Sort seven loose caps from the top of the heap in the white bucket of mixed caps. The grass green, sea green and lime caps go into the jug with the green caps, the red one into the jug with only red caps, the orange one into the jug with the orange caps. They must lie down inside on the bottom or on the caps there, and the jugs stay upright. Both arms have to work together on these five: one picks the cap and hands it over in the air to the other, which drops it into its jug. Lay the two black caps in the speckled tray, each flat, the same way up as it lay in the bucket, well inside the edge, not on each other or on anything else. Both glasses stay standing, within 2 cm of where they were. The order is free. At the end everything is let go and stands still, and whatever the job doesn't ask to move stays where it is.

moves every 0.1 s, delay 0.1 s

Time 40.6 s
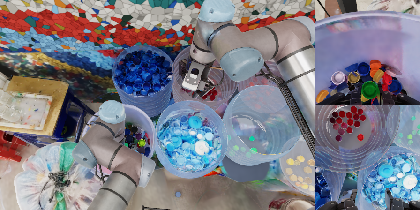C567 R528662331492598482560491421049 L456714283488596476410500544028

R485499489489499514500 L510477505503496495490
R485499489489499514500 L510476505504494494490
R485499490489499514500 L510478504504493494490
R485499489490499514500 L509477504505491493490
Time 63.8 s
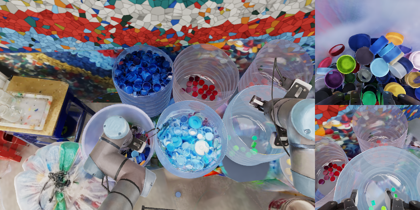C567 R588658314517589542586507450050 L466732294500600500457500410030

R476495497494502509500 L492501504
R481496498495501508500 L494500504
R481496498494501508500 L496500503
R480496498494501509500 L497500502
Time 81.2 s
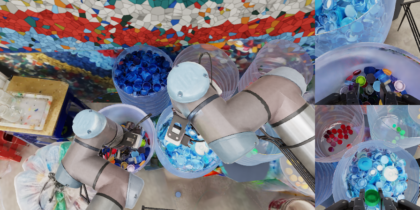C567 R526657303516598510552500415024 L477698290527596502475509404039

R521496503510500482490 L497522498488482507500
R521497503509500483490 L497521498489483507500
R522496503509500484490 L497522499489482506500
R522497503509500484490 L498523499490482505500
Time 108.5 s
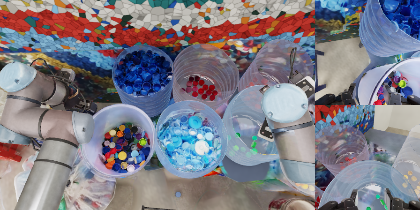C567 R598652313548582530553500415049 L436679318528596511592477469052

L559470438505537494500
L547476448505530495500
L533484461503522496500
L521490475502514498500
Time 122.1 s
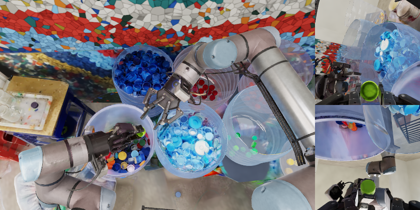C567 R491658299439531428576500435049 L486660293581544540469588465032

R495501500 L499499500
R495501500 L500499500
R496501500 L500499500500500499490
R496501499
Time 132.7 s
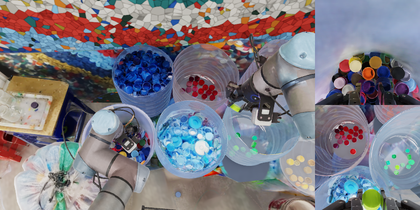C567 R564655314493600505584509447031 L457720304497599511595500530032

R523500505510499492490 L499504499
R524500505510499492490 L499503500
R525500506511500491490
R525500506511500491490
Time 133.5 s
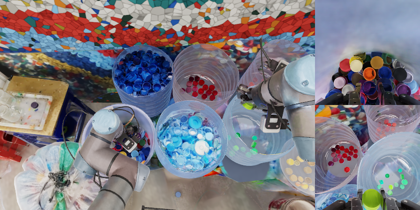C567 R575655317506597523586506450031 L457721304496599509595500533032

R526501506510499492490
R522501505508500493490
R522502505508500493490
R522502505508500493490
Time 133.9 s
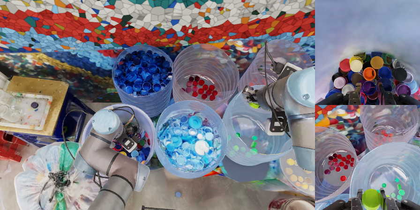C567 R581655318512594531587505451031 L457721304496599509595500533032

R523503505508500493490
R524503505508500493490
R525504505508499493490
R526504505508499493490
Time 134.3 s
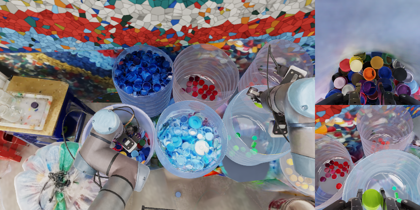C567 R586656319517591537587504451031 L457721304496599509595500532032

R523503505507499494490
R523504505506500495490
R522505505505500495490
R522506504505500496490
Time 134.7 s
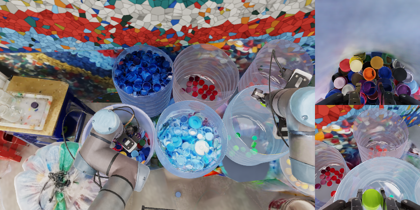C567 R592657321521588543588502452031 L457721304496599510595500532032

R521507504504500496490
R520507504504500497490
R518506504504500497490
R517506504503500497490
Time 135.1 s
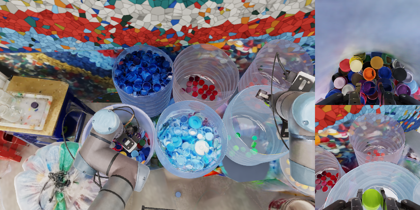C567 R597658322524586546588501452031 L457721304496599510595500532032

R515505503503500497490
R514505503503500498490
R513504503502500498490
R512504502
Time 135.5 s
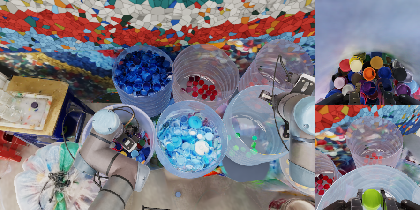C567 R600660322525584548588501453031 L457721304496599510595500532032

R511503502502500498490
R509503502
R508503502
R507502502
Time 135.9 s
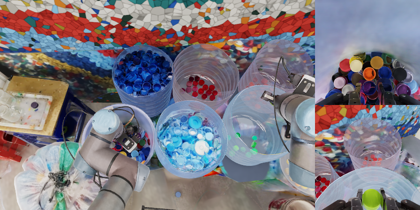C567 R602661323526583550588500453031 L457721304496599510595500532032

R507502502
R506502502
R506502501
R505502501
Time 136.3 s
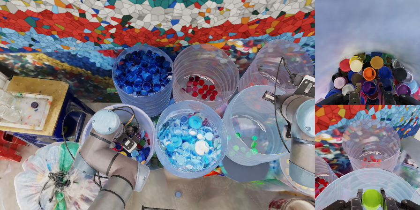C567 R604661323527582550588500453031 L457721304496599510595500532032

R505502501
R504502501
R504502501
R504502501
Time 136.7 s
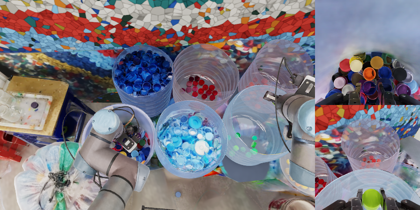C567 R605662323527582550588500453031 L457721304496599510595500532032

R504503502
R505503502
R505503502
R505503501
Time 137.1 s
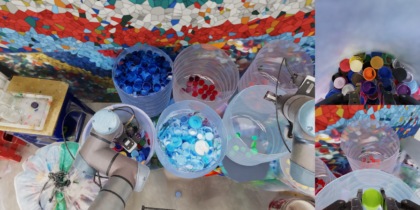C567 R606662323527582550588500453031 L457721304496599510595500532032

R504503501
R503502501
R502501501
R502501501
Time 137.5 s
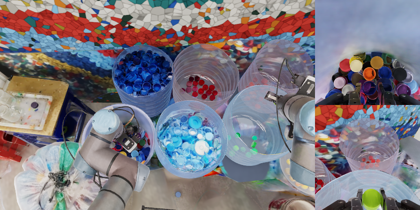C567 R607663324527582550588500453031 L457721304496599510595500532032

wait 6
L499499501501508502500
L498499502501517503500
L497499502501524505500
L497499503501529506500
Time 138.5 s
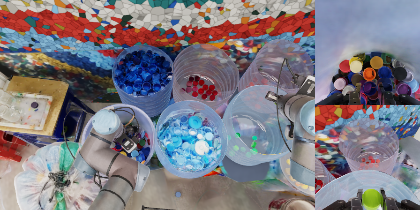C567 R607663324527582550588500453031 L457721304496599510596501527032

L497499503500531507500
L497499503500532508500
L497499503499533508500
L497499502499533508500
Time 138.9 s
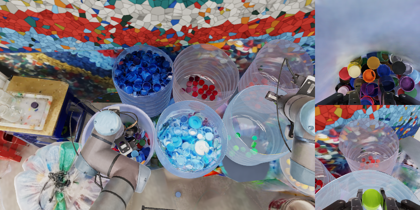C567 R607663324527582550588500453031 L456721305493599512600507502032

L497499502499533508500
L497499502499533508500
L497499502499533508500
L497499502498533509500
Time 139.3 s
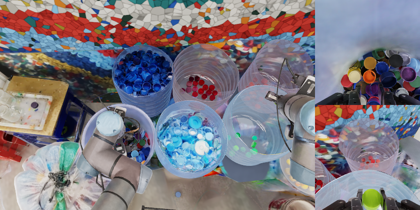C567 R607663324527582550588500453031 L455721305490599513596513475032

L497498503498533509500
L497498503498533509500
L497499502497533509500
L498499502497533509500
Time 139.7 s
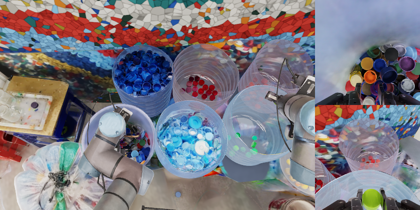C567 R607663324527582550588500453031 L454721306486598514584519449032

L498499502497533509500
L498499502497533509500
L497500502496533509500
L497499502496532510500
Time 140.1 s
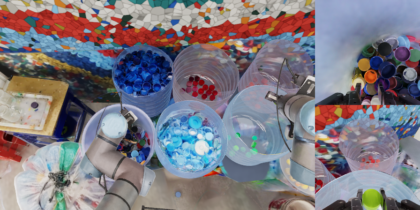C567 R607663324527582550588500453031 L454721306483597516565523428032

L497499502496532510500
L497499502495532510500
L497500502495532510500
L497500502495533510500
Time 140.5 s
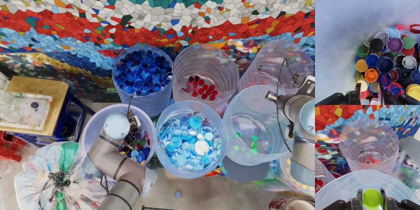C567 R607663324527582550588500453031 L453720307480596517542525413032

L497500502494533510500
L497501502494533511500
L497500503494531511500
L497500502494530510500
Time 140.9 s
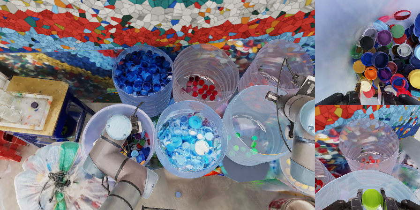C567 R607663324527582550588500453031 L452720307477595519514523404032

L497500502494527509500
L497500503495525509500
L497500502496521507500
L498500502497515505500
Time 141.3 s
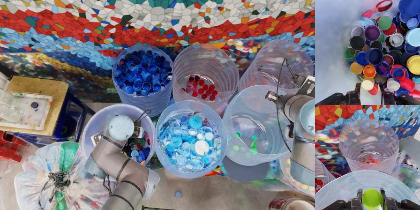C567 R607663324527582550588500453031 L452720308474594520490518402032

L499501501498509503500
L499501501499505502500
hold
hold
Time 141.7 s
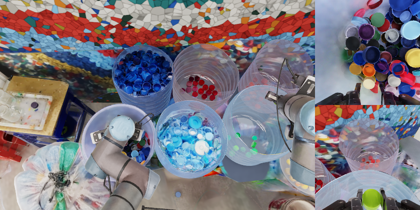C567 R607663324527582550588500453031 L451720308473594521480515403032

hold
hold
hold
R500500500500500500518 L501505500
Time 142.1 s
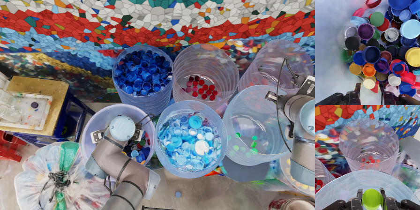C567 R607663324527582550588500453031 L451720308472594521479515403032

R500500500501500500518 L501509501
R500500500501500500518 L501513502
R500500500500500500518 L501516502
R500500500500500500517 L500515502
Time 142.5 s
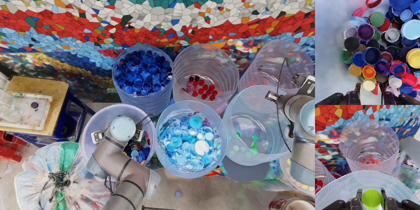C567 R607663324527582551588500453040 L451722309472594521479515403032

L499515502
R495497499 L498513503
R490494498 L497512503
R490494498 L497509502
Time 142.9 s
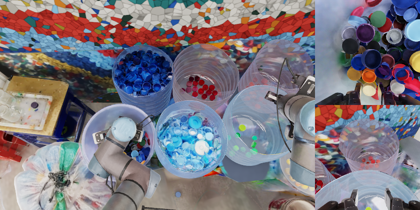C567 R607663324527582550588500453049 L451726309472594521479515403032

R487491498 L497509502
R485490498 L497509502
R482489497499500502500 L497509502
R480488497498501503500 L496509502
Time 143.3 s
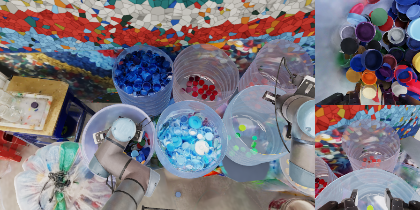C567 R604661323527582550588500453049 L451728310472594521479515403032

R484491497498501503500 L497507502
R483492497497501504500 L497507502
R482493497497501505500 L497507502
R485494498497500504500 L498505501
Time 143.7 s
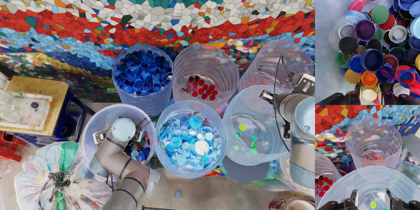C567 R600659322525584549588502452049 L450730310472594521479515403032

R483494498497501505500 L498504501
R482494498496501505500 L499502500
R479494497496501507500 L502501500
R477494497495501508500 L505501499
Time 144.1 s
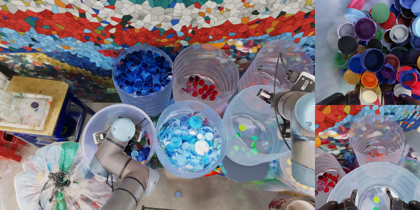C567 R596657321522586546587504451049 L450731310472594521479515403032

R482495497496501506500 L505500499
R481495497495501507500 L507500499
R480495497495501507500 L508500498
R478495497494501508500 L509500498
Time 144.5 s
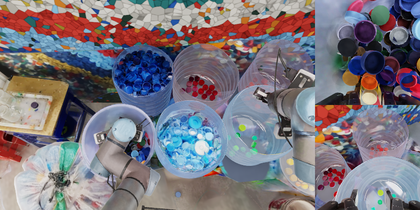C567 R591656320517589543587507450049 L451731310472594521479515403032

R476495496494501509500 L510500498
R481496497495501507500 L508500499
R481497497495502508500 L506500500
R480497497494502508500 L504499500
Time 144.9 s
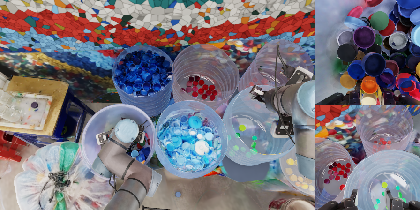C567 R586655319512592538586510449049 L453732310472594521479515403032

R478497497493502509500 L503499501500500500468
R476497496493502510500 L502499501500500500468
R481498497494501508500 L501499500500500500468
R481498497494502508500
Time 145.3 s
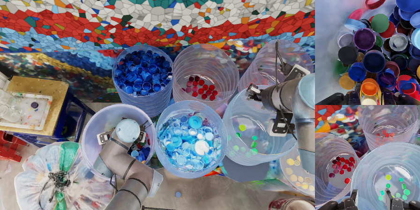C567 R581655318506594533584513447049 L454732310472594521479515403031

R480498497493502509500 L499499500500500500471
R478498496492502510500 L499500500500500500471
R476498496492502511500 L499500500500500500471
R475498496491502512500 L499493500
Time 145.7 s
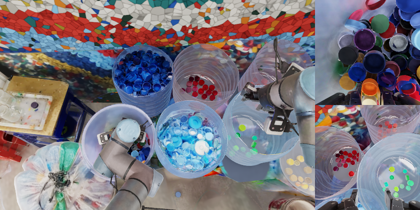C567 R576654317500596527582516445049 L454732310472594521479515403029

R475499496491503512500 L499487500
R475499496490503512500 L499482500
R475499496490503512500 L500478500
R479499497491502510500 L500480500
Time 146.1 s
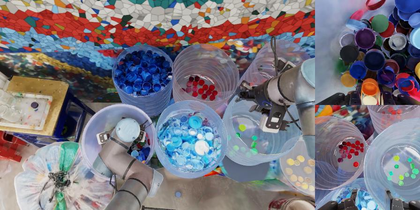C567 R570654316491598520579519442049 L454729310472594520479515403029

R479499497491502510500 L501479499
R479499497491502511500 L502479498
R477499496490503511500 L503477497
R476499496490503512500 L504477496
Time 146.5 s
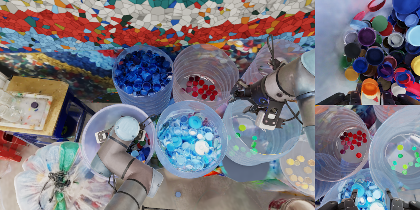C567 R565654315482598512576521439049 L454724309472594520479515403029

R481499497492503510500 L504481496
R480500497491503510500 L504481495
R480500497491502510500 L505480495
R478500496490502511500 L506479495
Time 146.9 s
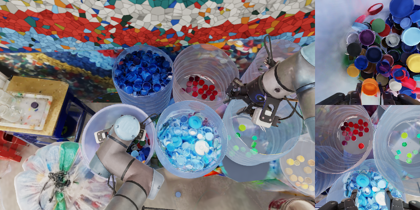C567 R560654313474596505573523436049 L455720308472594520479515403029

R476500496489503511500 L507477494
R476500496489503512500 L507477494501500499490
R475500496488503512500 L508477494
R475500496488503512500 L508477494502501498490
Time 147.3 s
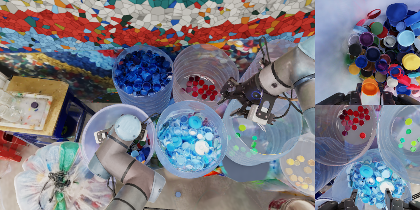C567 R554654312466594497570523432049 L456715307472594521479515403029

R475500496488503512500 L509477494503501497490
R475500496488503512500 L509477494504503496490
R475500496488503512500 L510477494505504496490
R475500496488502512500 L509478493506506496490
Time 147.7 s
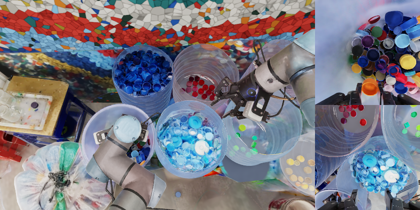C567 R548654311456589488566523428049 L458709306474594523478518404029

R475501496488502512500 L510478493506507495490
R481500498491502509500 L507483495505506496490
R481501498491502509500 L508483495505507496490
R481500498491502509500 L508483495506508496490
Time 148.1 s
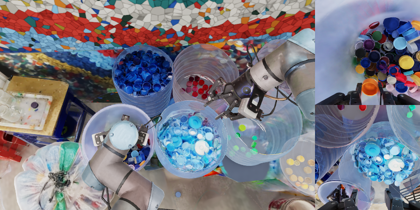C567 R542655309448583481562522425049 L460704305479593529474523406029

R479501497490502509500 L509482494507509496490
R477501496489502510500 L510480494508511495490
R481501497490502508500 L508484495506509496490
R480501497490501508500 L508484495507510495490
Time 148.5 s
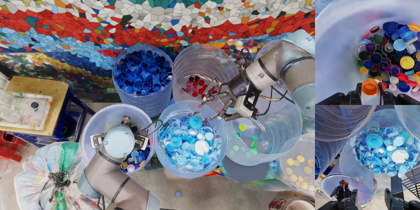C567 R538655308442578475560520422049 L462699304484592535468529410029

R479501497490501508500 L509483495507511495490
R478501496490501509500 L510482494507512494490
R478500496490501509500 L510482494507512494490
R477501496490501509500 L510481494508513493490
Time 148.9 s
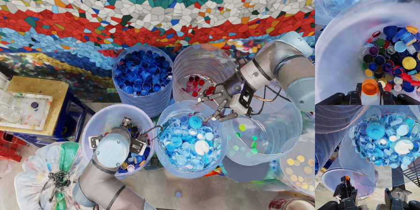C567 R533655307437571469558517420049 L464695303492590542462536415029

R477501496489501509500 L510480494509513493490
R476501496489501509500 L510480494509514492490
R478501496490501508500 L509482494509513493490
R478501496490501508500 L510481494509513493490
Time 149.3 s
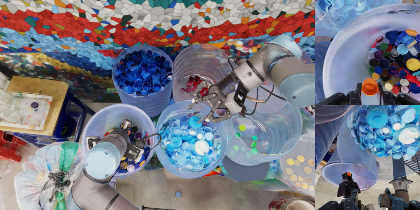C567 R528656306432563464556514418049 L467690302502587549455544422029

R477501496491501508500 L510481494509513492490
R476501496490501508500 L511480494510513492490
R479501497492501507500 L509483495509512493490
R479501497492501507500 L509482495510512493490
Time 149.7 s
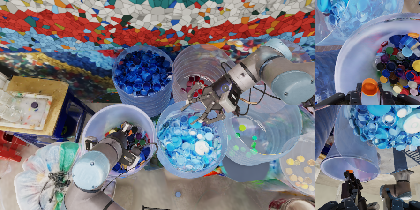C567 R522656305427556460554510417049 L470685300513583555450553431029

R479501497492501507500 L509482495510512493490
R477502496491500507500 L510480494511512492490
R479502496492500507500 L510482494510511493490
R478502496492500506500 L510481494510510493490
